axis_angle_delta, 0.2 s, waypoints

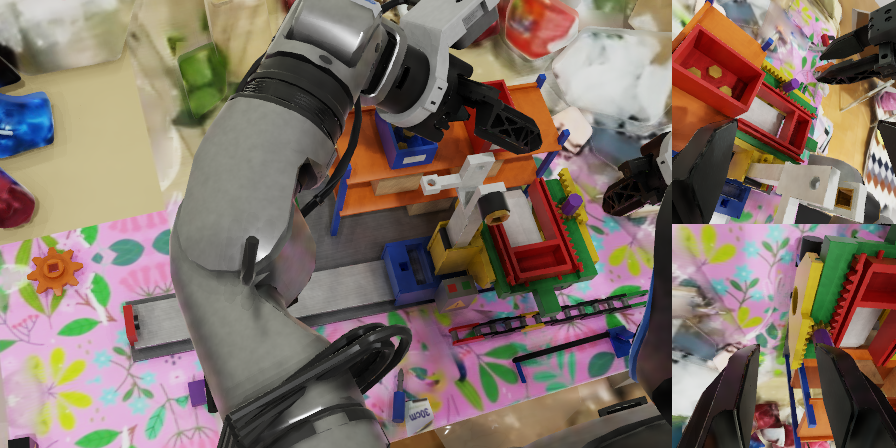R 244 -204 136, 20 7 -98, -6 100 6, 31. L 304 -74 210, -16 -79 -59, -78 -27 57, 80. Camera 20 194 715, 40 -21 -89, -28 -95 10

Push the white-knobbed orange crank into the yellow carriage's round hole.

right position: -0.8 -0.8 -0.5; rotation: 0.19 0.21 -0.96 7.4; gripper: 3.2
left position: 0.0 0.0 0.0; rotation: -0.41 -0.90 -0.12 0.1; gripper: 8.1
